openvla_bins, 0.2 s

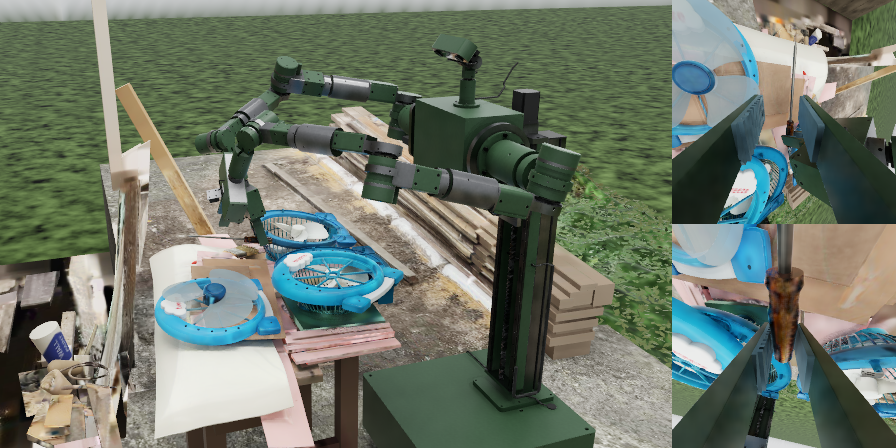R -198 41 1928, 29 91 28, -34 -18 92, 19. L -277 -19 1782, -30 59 75, -17 -81 56, 32. Camera 855, 0 -94 -34

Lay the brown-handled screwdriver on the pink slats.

139 112 114 105 124 127 0 126 124 135 128 128 128 90
